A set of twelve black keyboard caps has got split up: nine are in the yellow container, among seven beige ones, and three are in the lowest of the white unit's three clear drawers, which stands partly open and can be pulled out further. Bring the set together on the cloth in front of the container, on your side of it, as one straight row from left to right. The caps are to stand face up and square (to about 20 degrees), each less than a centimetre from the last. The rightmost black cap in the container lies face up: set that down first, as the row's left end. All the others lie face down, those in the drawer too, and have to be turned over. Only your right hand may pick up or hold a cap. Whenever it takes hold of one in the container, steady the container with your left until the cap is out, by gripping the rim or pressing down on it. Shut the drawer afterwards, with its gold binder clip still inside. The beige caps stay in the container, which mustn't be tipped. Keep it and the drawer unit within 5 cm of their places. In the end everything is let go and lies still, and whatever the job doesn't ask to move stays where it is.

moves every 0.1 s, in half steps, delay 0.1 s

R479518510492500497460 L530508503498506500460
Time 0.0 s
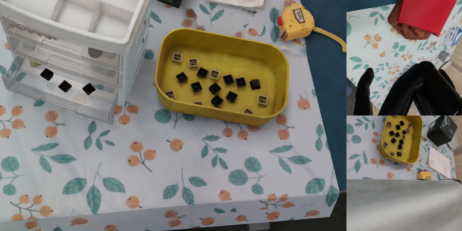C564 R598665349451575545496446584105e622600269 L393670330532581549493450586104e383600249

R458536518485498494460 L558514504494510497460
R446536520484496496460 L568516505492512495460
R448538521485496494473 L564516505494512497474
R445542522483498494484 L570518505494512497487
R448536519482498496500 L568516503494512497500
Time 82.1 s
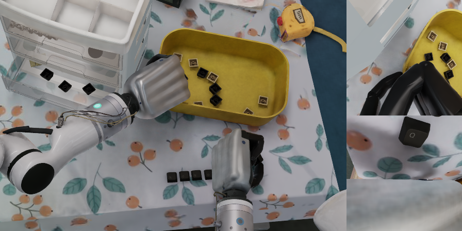C564 R563713332562574527460500592020e577649283 L516703361504592539591481536003e439627302

R500500500500500500505
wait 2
R500500500494498515500
R500500500489496531500
R504498500486494537500
R500496500484494537500
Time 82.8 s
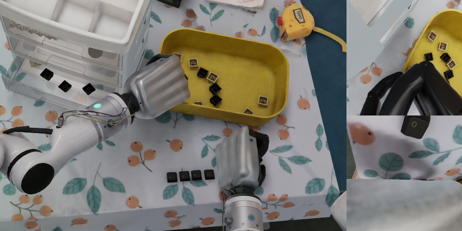C564 R563713332553581524460499591024e582647285 L516703361504592539591481536003e439627302

R502498500484494537500
R500498502486494537500e563448509
R504498500486492535500e560446506
R506498499486494537500
R508498501486494535500
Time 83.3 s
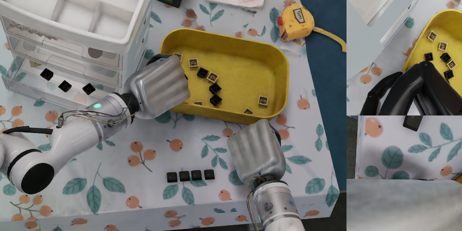C564 R562713332516598514456495589024e598633289 L516703361504592539591481536003e439627302

R506500499484494535500
R506500499487492533500
R506500501487492533500
R510502503487492533500
R512500503489492531500
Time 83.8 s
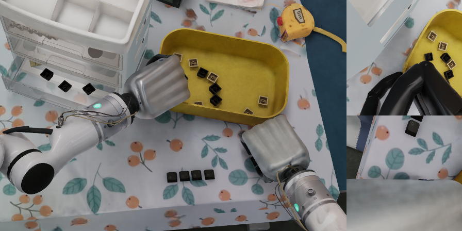C564 R561713332479598500454490588024e606621290 L516703361504592539591481536003e439627302

R512502503489494531500
R510502503487494531500
R512504503487492531500
R512504503489492533500
R510504503491494531500
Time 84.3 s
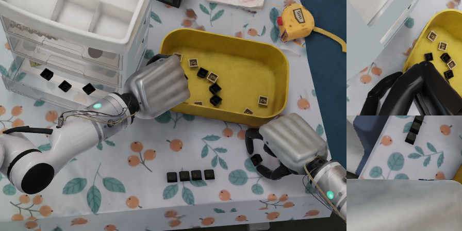C564 R562712332448584486454486588024e608618290 L516703361504592539591481536003e439627302

R508504503491494531500
R506502503489492533500
R506504503491492533500
R506504503496494518500
R502506500
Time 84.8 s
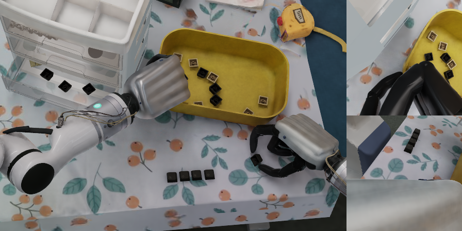C564 R563712332426562475455482587024e604629287 L516703361504592539591481536003e439627302

hold
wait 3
R498498500
R496498498500498500500
R496500500502496500495
R498500500502498498495
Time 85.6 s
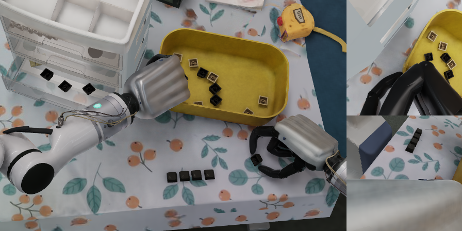C564 R562713332426562474454481586024e602631286 L516703361504592539591481536003e439627302

R500500500500500498495
R500498500498500500495
R502500504500500500495
R500500502500500500495
R500500500500500500495
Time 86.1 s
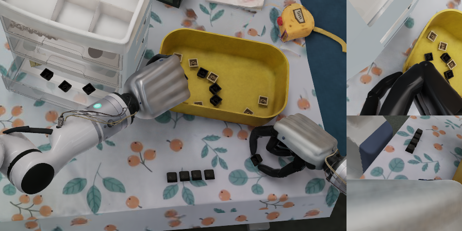C564 R562713332426562474453481586019e602631286 L516703361504592539591481536003e439627302

R500500500500500500495
R502500500500500500495
R500500500500500500495
R500500500500500500495
R500500500500500500507
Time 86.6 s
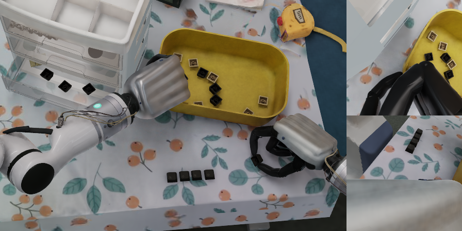C564 R562713332426562474453481586016e602631286 L516703361504592539591481536003e439627302

R498496500503502488500
R496490498506506477500
R488486495505510474500
R481486492505510472500
R471488489505508472500
